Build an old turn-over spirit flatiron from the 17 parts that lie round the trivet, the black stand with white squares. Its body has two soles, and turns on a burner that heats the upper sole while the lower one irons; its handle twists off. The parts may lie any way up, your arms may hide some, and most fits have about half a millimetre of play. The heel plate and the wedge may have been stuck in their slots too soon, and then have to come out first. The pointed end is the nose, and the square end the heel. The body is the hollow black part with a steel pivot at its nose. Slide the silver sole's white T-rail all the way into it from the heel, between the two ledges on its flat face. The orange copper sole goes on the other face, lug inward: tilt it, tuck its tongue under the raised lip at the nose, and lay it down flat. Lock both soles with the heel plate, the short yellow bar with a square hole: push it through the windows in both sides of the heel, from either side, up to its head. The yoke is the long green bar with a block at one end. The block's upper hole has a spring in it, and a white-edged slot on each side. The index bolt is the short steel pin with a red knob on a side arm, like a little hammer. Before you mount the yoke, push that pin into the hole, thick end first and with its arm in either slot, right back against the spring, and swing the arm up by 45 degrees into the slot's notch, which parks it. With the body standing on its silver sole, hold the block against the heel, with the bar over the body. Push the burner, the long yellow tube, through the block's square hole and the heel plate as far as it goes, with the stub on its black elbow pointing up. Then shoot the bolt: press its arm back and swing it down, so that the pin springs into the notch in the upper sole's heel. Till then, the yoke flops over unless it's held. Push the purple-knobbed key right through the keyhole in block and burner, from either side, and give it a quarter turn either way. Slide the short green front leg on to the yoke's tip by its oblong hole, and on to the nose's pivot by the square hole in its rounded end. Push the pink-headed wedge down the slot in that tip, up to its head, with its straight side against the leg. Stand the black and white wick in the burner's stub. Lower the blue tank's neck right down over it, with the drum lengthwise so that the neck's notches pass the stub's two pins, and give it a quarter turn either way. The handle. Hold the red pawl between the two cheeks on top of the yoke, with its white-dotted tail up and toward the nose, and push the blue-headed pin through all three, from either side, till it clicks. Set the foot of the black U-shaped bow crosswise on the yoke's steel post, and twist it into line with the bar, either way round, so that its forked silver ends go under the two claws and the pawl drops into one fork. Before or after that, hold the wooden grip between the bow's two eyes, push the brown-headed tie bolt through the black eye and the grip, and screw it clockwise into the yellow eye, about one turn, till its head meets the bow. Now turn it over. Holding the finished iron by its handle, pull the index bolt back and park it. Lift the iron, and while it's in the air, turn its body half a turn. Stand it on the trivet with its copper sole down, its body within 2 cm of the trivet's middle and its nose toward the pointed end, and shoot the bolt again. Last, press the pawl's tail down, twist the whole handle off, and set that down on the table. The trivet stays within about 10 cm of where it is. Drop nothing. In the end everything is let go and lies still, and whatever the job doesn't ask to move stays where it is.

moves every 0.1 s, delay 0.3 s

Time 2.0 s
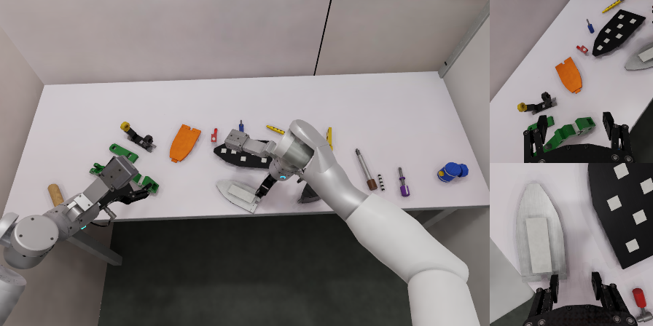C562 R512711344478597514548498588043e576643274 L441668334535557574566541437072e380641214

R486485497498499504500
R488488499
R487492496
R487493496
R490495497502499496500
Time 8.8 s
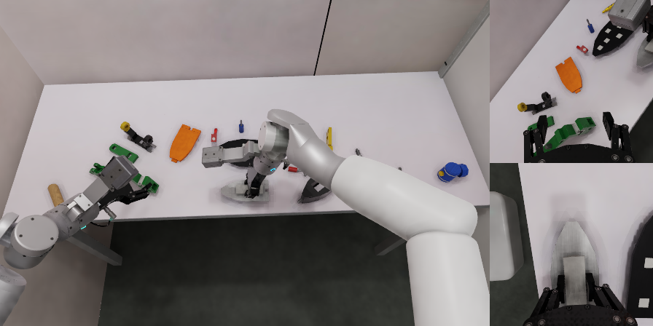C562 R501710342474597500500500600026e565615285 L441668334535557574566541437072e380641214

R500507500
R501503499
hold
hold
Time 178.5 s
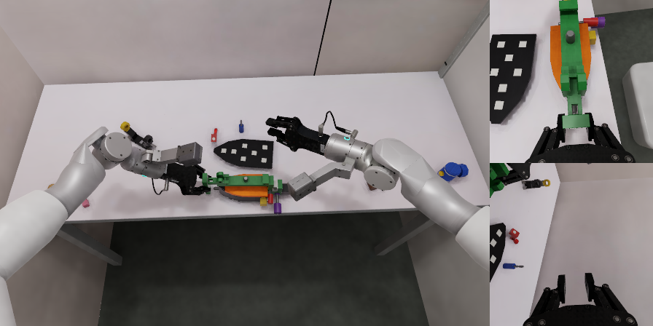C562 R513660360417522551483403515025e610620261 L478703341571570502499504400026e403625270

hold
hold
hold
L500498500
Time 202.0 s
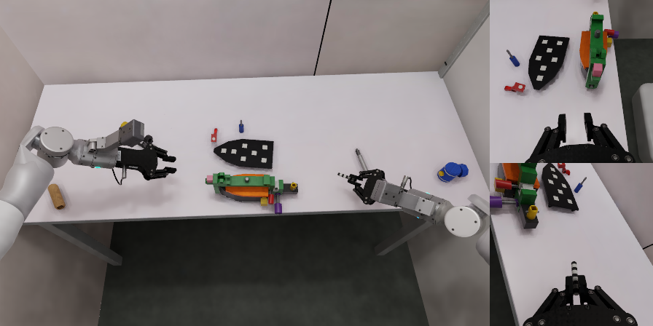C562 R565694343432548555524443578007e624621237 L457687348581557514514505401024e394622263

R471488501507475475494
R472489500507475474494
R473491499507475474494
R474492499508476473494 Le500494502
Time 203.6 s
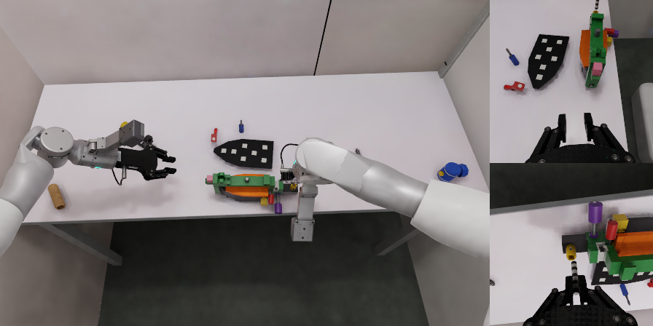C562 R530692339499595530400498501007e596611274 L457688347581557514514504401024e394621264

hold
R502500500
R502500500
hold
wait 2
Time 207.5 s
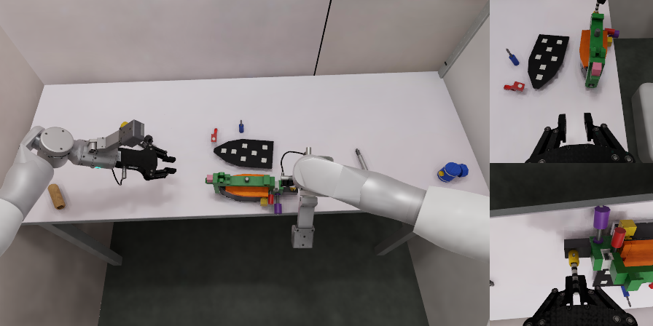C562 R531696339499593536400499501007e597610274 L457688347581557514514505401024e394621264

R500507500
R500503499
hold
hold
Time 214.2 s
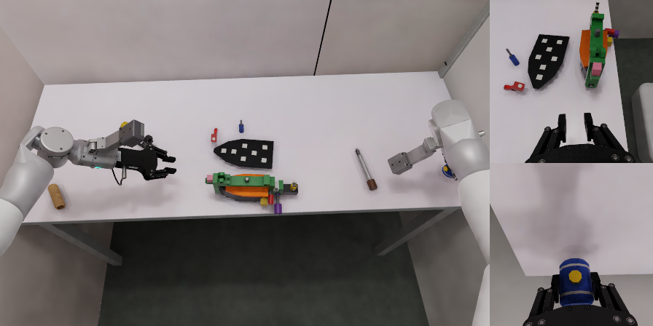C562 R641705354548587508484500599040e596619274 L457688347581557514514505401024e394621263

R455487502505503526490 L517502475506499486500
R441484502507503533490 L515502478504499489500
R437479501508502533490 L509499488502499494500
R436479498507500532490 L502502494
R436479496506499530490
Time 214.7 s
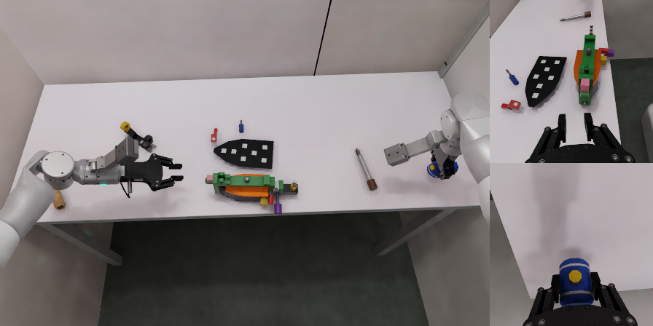C562 R627702354522597511490491599040e602616270 L463686341589540520517511402024e390624258

R438480494505498527490
R437479492503497525490
R437479490502497524490
R438480488500497523490
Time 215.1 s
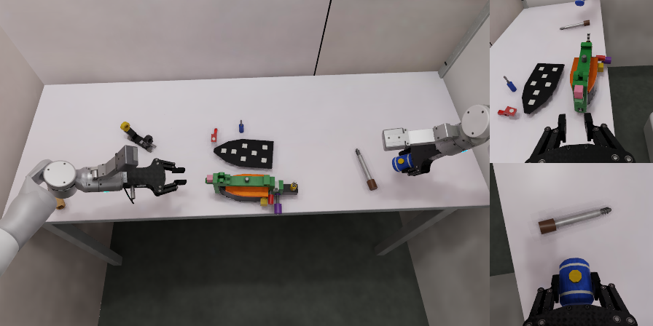C562 R600694353477595520498478598040e611614261 L464686339590537521518512402024e388625256

R438482487499497522490
R437483486498496521490
R437485485497496520490
R438490485495496519490
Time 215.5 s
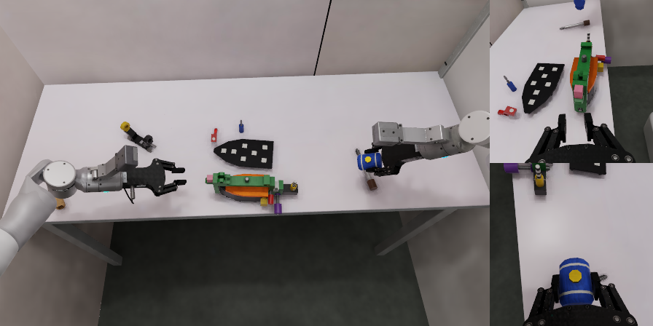C562 R573685349444580521503477597040e615617256 L464686339590537521518512402024e388625256

R438494484493496518490
R447499486493496515490
R455502488494497512490
R471507493495499508490
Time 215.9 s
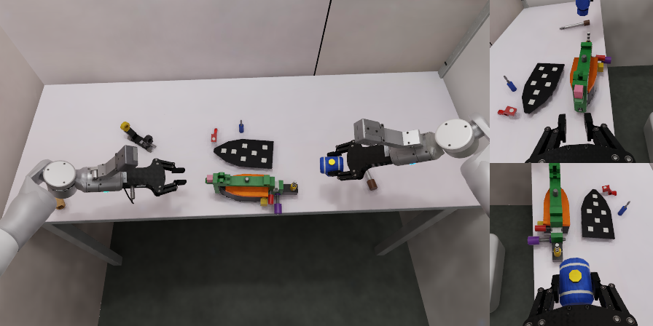C562 R548679343423562514504483598040e613621257 L464686339590537521518512402024e388625255

R483510497497500504490
R493507500
R497502500
hold
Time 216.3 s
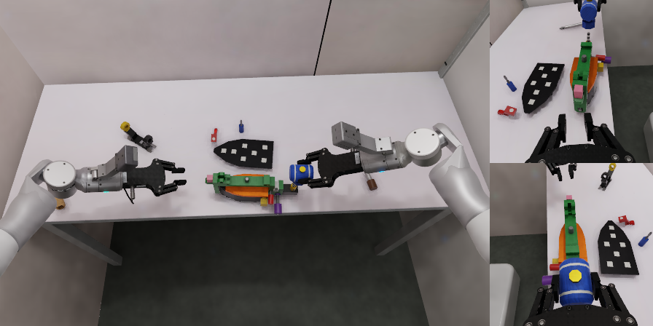C562 R532681339414550506502491600040e610626260 L464686339590537521518512402024e388625255

hold
R500503501499500501490
R500506501
R500505501
hold
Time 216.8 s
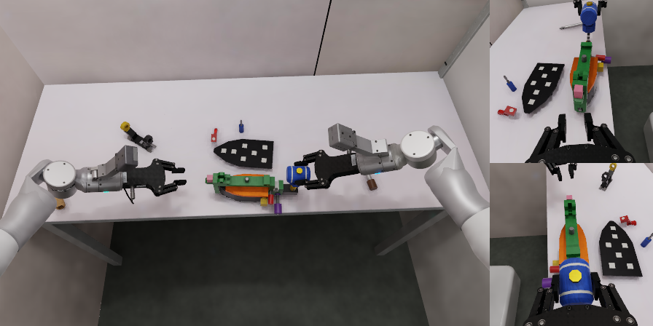C562 R530682339413550506502492600040e609627260 L464686339590537521518512402024e388625255

R500507501
R500514501
R500517500
R500517501
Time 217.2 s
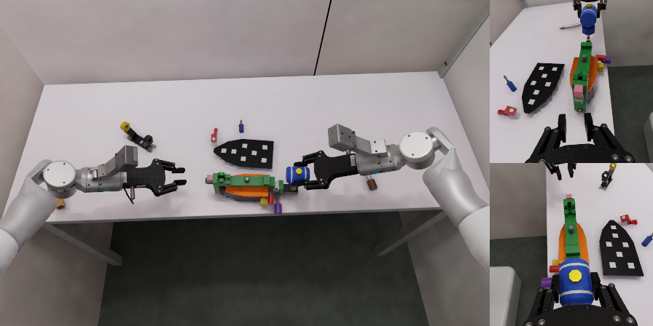C562 R530683340413549506503492600040e608628261 L464686339590537521518512402024e388625255

R500510501
R501504500
hold
hold
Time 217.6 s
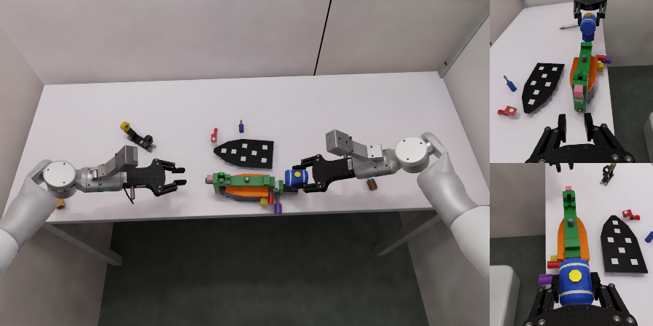C562 R530689340413549506502493600040e606630262 L464686339590537521518512402024e388625255

R501502501
R501503501
R500503500
hold
R500504500
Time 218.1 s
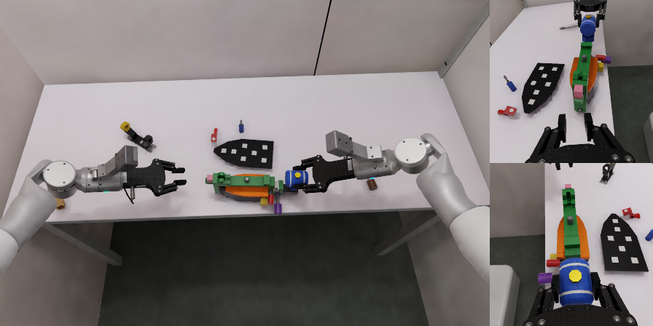C562 R531690340413549506503493600040e606630262 L464686339590537521518512402024e388625255

R500508500
R499510500
R499510500
R500509500
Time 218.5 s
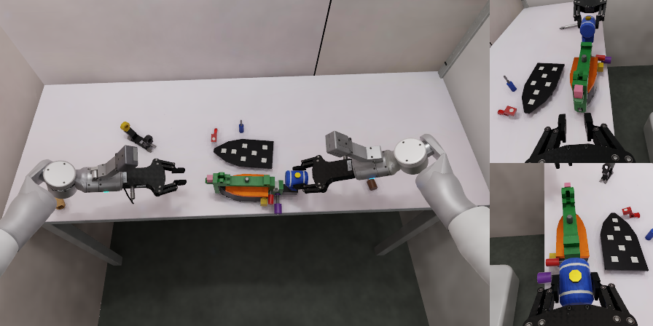C562 R531691341413549506503492600040e605631262 L464686339590537521518512402024e388625255

R500508500
R500505500
R500503499
hold
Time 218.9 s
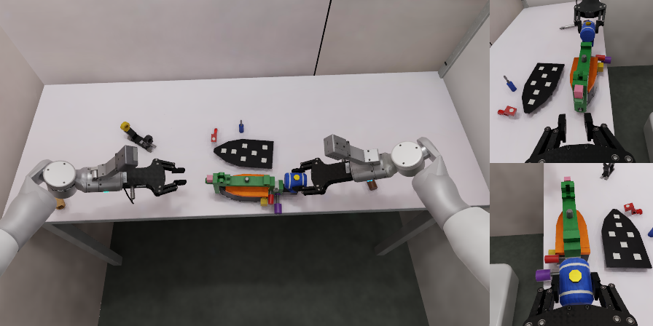C562 R530694341413549506503493600040e604632263 L464686339590537521518512402024e388625255

hold
hold
R500501500500507501490
R500501500500514502490
R500501497500516502490
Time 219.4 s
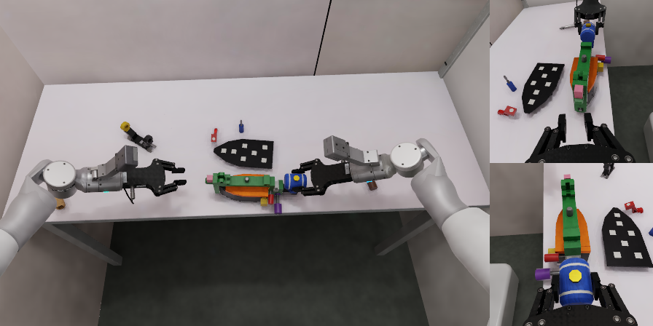C562 R530695341413549506503493600040e604633262 L464686339590537521518512402024e388625255

R500501497499517501490
R500501497499517501490
R500500496499517501490
R500501496499518502490
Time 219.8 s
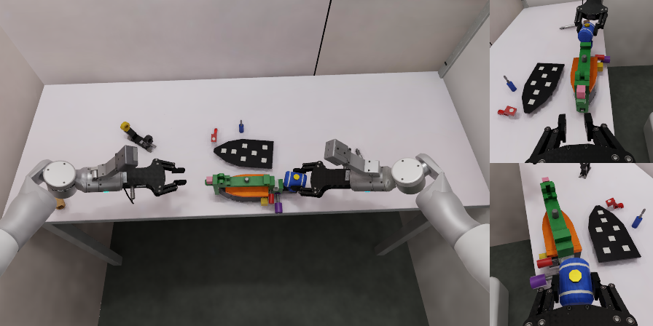C562 R531695342415547524523492597040e611632255 L464686339590537521518512402024e388625255

R500501497500518502490
R500501497499517501490
R500501497499517501490
R500501497499518502490
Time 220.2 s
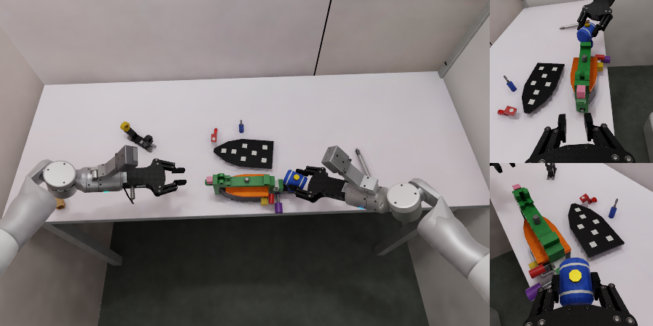C562 R531695342424545546549493587040e617632247 L464686339590537521518512402024e388625255

R500501497499518502490
R499501497499517501490
R499501497499517501490
R499500498499518502490e495517495
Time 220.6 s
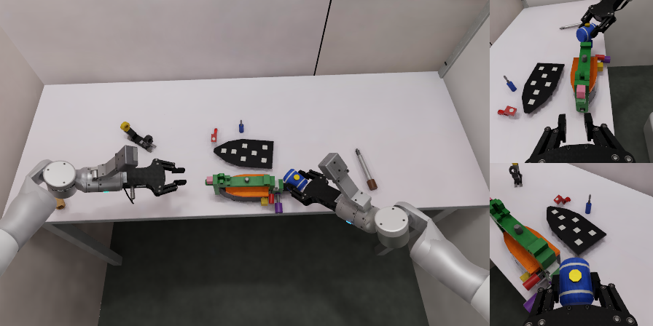C562 R532695342438544565571495571040e619633242 L464686339590537521518512402024e388625255

R499501498499518502490e492520496
R499501498500518502490
R498501498500517502490
R498501499499517502490
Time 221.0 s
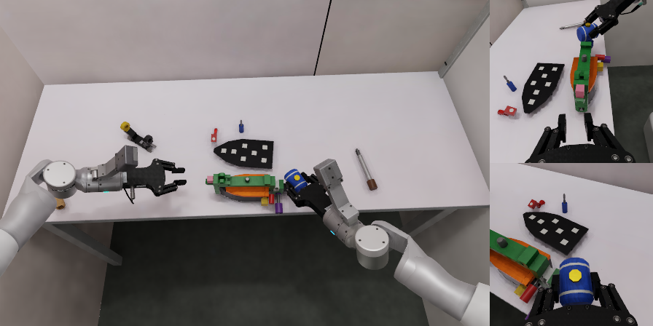C562 R532695342457543579587497549040e618637240 L464686339590537521518512402024e388625255

R498500499499518502490
R498500499499518502490
R498501499499517502490
R498501499500514502490
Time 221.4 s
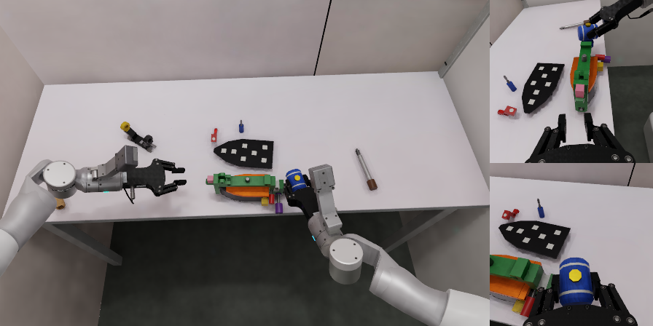C562 R533695342479543588597499524040e612645242 L464686339590537521518512402024e388625255

R498501500500511501490
R498501500500506501490
R498500500e495507497
Re498504496
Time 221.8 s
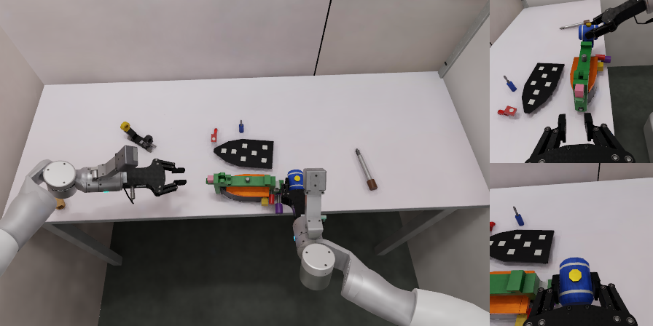C562 R533695341499543590600500501040e604653245 L464686339590537521518512402024e388625255

hold
hold
hold
hold
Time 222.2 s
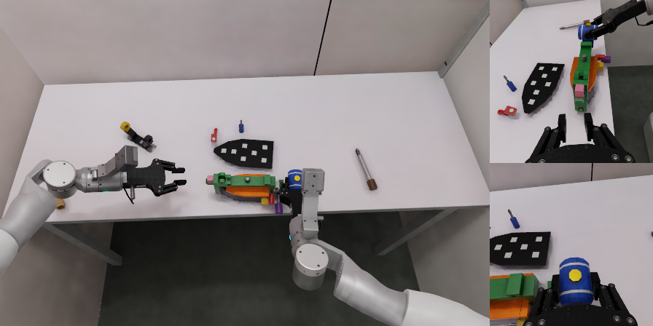C562 R533695341502542591600501497040e602656245 L464686339590537521518512402024e388625255

hold
hold
R499501500499499500514
R499501500499499500512
R499500500500500500509
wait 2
R503500500
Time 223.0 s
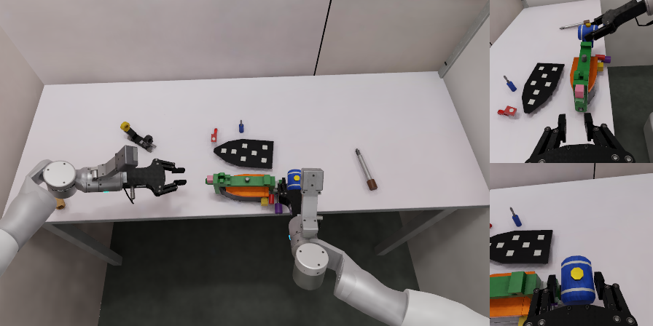C562 R532696341501543590600501498050e602656245 L464686339590537521518512402024e388625255

R503500500
R502495491
R502490481
R500491480
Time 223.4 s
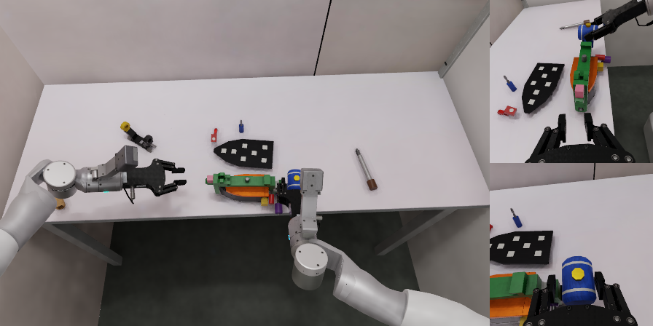C562 R532695341501543590600502498050e602656245 L464686339590537521518512402024e388625255

R500493483
R501496491e502504490
R501499497e500505492
hold
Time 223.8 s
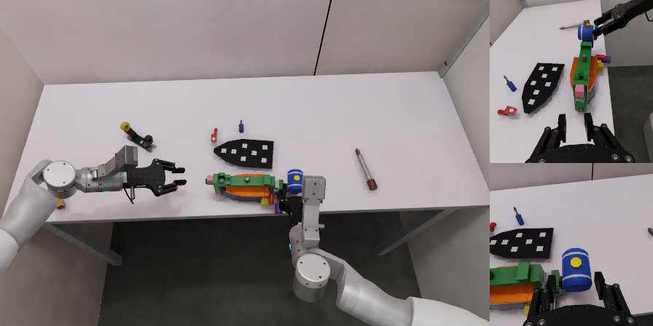C562 R532692335502543590600502497050e603656243 L464686339590537521518512402024e388625255

hold
hold
hold
hold
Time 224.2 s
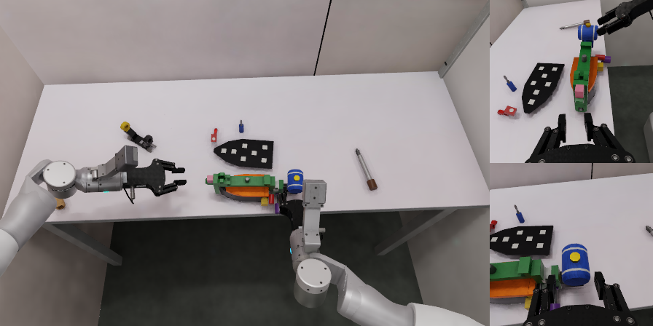C562 R532692333502543590600501497050e603657240 L464686339590537521518512402024e389625256

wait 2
L507502513498495499506
L513504525495490498506
L523506540493484498500
L528508551492479499500
L533508553492478500500
L533510554491478502500
L534511552493477505500
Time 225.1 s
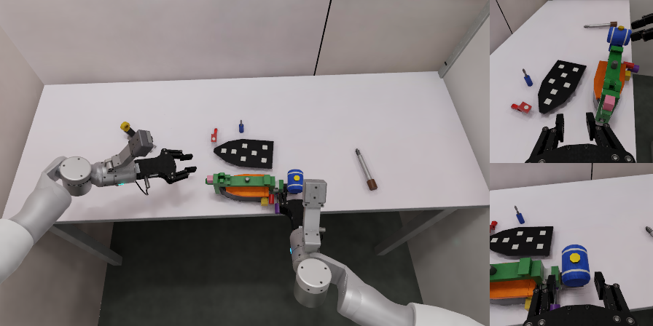C562 R532692333502543590600501497050e603657240 L470688353585538535537503407029e393627260

L535509551495477507500e541512524
L534511538497479505500e541516518
L531514528500480503500
L522516514501486502500
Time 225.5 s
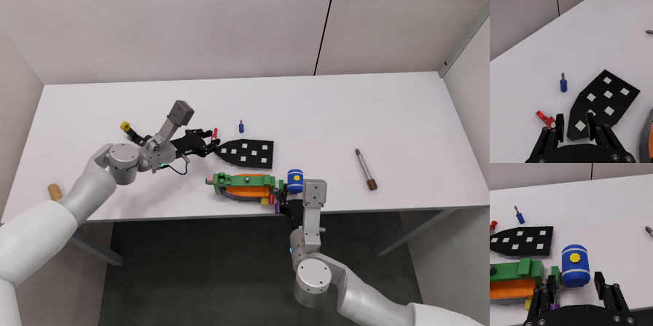C562 R532692333502543590600501497050e603657240 L482694376566548558567497426029e406631269

L517512506502490500500
L506507503501494499500
L505503499
hold
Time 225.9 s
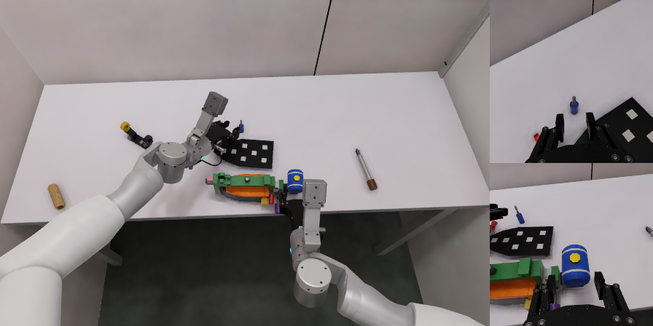C562 R532692333502543590600501497050e603657240 L493699386547550573584501446029e419636274

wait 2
L504503508500499500500
L508508514500498500500
L510510516
L508511515
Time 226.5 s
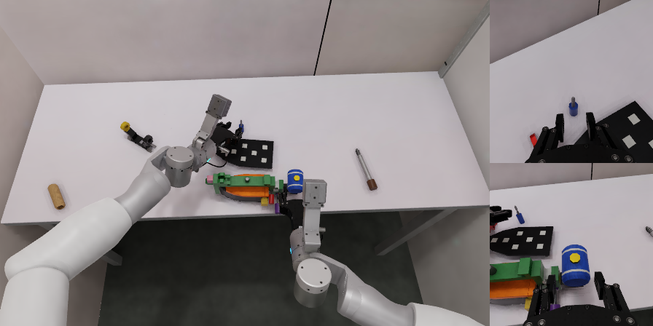C562 R532692333502543590600501497050e603657240 L494701387545550574586500448029e422638275

L505510513
L504508510
L501505506500499501470
L500502502500499501470
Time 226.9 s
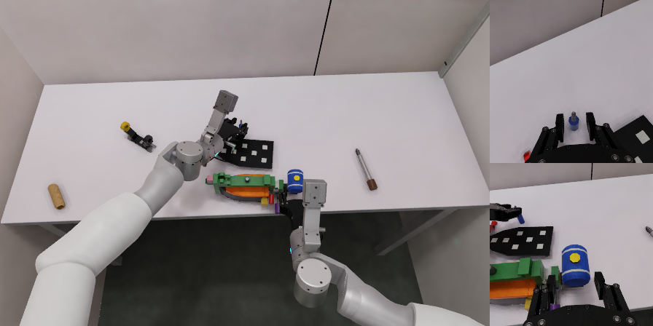C562 R532692333502543590600501497050e603657240 L498704393544550575586500449029e433640277

L499501500500500500483
L500501499500500500495
L500501500500500500495
L500501500500500500495
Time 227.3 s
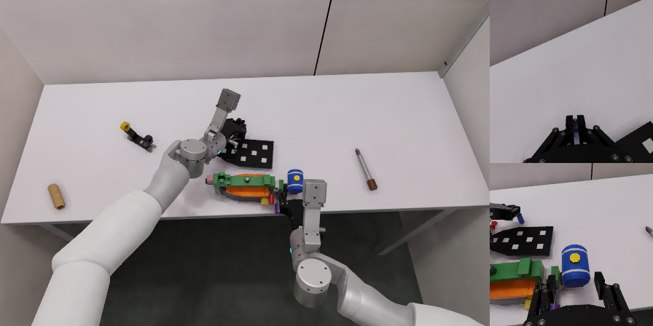C562 R532692333502543590600501497050e603657240 L499705395543550575587500450005e438640277

hold
hold
hold
hold
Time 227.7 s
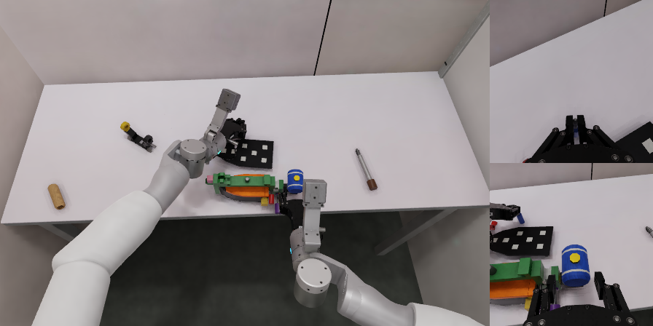C562 R532692333502543590600501497050e603657240 L499705395543550575587500450005e438640277

L500492499
L500482499
L501478501
L501479502
L501489501
L500494501
L500498500
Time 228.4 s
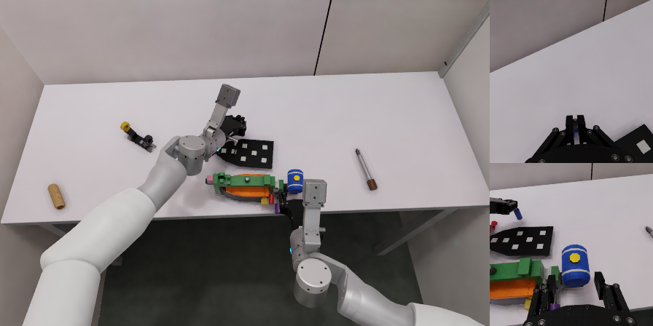C562 R532692333502543590600501497050e603657240 L499700394543550575587500450005e434638278

L500498500
L500498501
hold
hold
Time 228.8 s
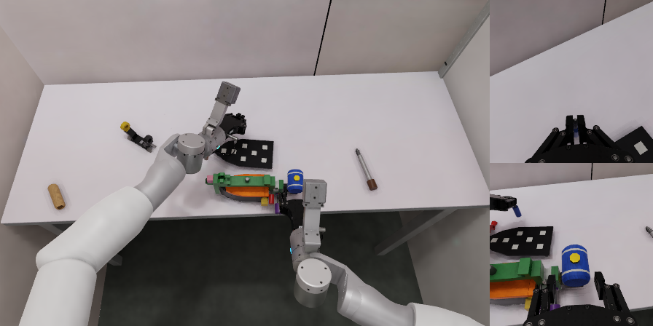C562 R532692333502543590600501497050e604657240 L499698394543550575587500450005e433637278

L501498500
L501498500
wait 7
R497488502507497499482 L502490491497505496495
R494477504515493499482 L504480481494510491495
R480472507522487502489 L503465471492514486495
R468471512526482504500e503501494 L505458461490517484495
R463477514526479503500e497504499 L503453457491517484495
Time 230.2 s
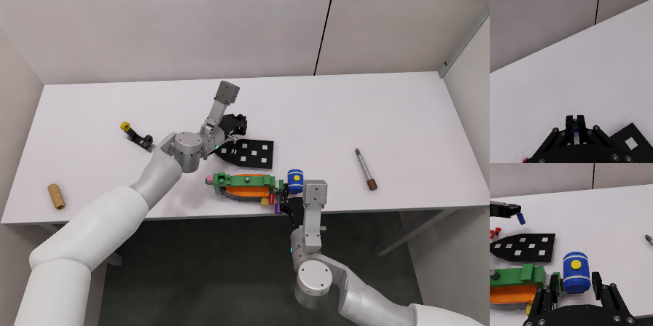C562 R532687334499535594600501501039e604656240 L500696391549550571584495446005e429636277

R462481515525478501500 L502453456492516485495
R467485515521481498500 L502456456493515487495
R473487515518485496500 L501457457494514488495
R480491512513489497500 L501464463496511490495e480498487
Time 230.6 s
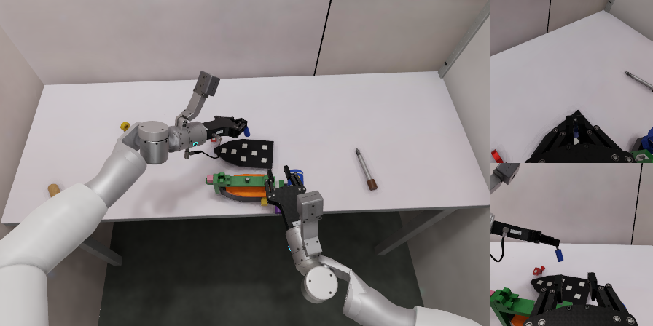C562 R517674340471496596596500529033e605656239 L502679375575545549565468431005e413631274

R486494509508493497500 L500470470497509492495e485501489
R493497505504497498500 L501480477497507494495
R497499502 L500487485498504496495
L501494492499502498495
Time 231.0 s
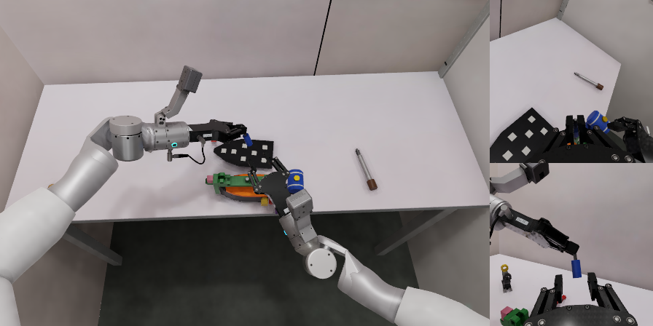C562 R507668345452477584587487547033e601657245 L502663358589535530544453424005e403628269

L500499497
hold
hold
hold
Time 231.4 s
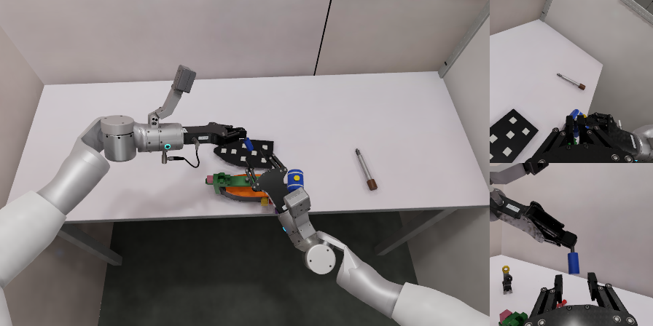C562 R506668346450475583587485548033e600657246 L502658353592531525538449423005e401627267

hold
R495497507
R491495515
R491494517
R493494515
R497497508500501500468
R500498503500501500468
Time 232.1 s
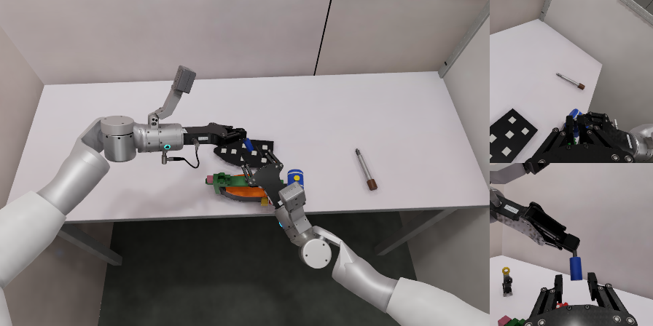C562 R503667349450476583586485548033e598657248 L502658353592531524538449423005e401627267

R501500501500500500482
R500500501500500500486
R500500501500500500486
R501500501500500500486
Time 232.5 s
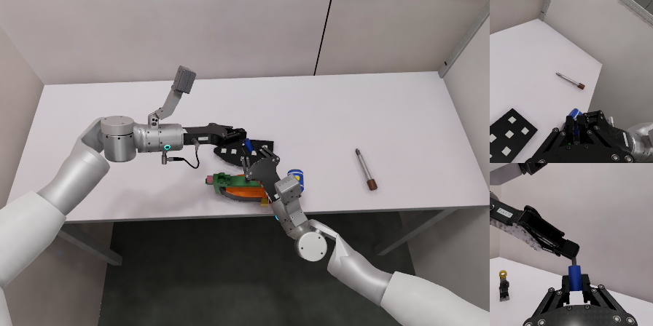C562 R502666352450475583587485548015e596657250 L502658353592531524538449423005e401627267

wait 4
L501500500500500500515
L501499500500500500515
L500499500500500500512
hold
hold
hold
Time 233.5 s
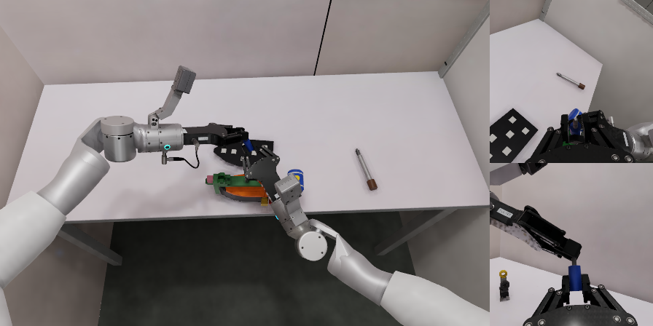C562 R502666352450475583586485548015e596657250 L502658353592531524538449423018e401627267

hold
L489496496
L478492494
L476491495
L481492496
L490495497
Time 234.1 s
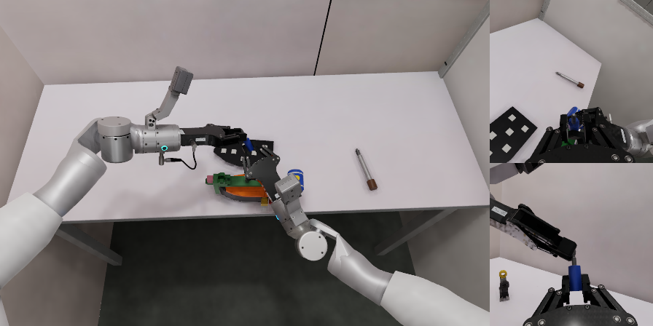C562 R502666352450475583586485548015e596657250 L500657351592531524538449423019e399627266

L497498500
L496510506498496503512
L491520512496491506512
L488535519494485511508
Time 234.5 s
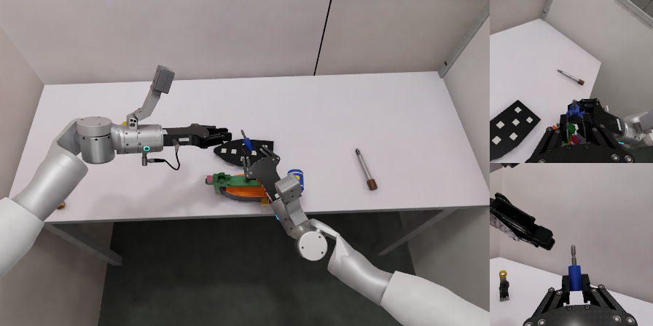C562 R502666352450475583586485548015e596657250 L493655350592531525538449423019e395625263

L486545525493481515500
L489546525494482517500
L492544524495482517500
L492543523496482518500e521516511
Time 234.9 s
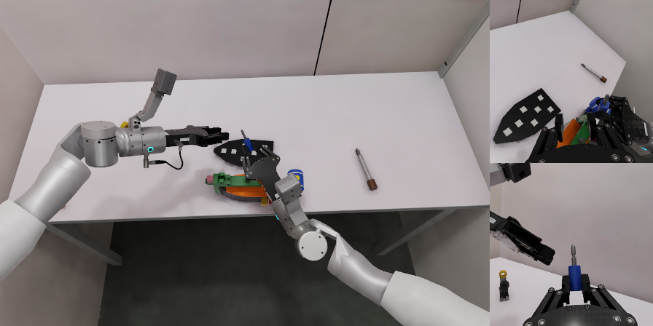C562 R502666352450475583586485548015e596657250 L488666358581545538558451435031e396627263

L491544521497482519500e526518513
L491540519498482518500
L491539517498481519500
L492534513499483517500
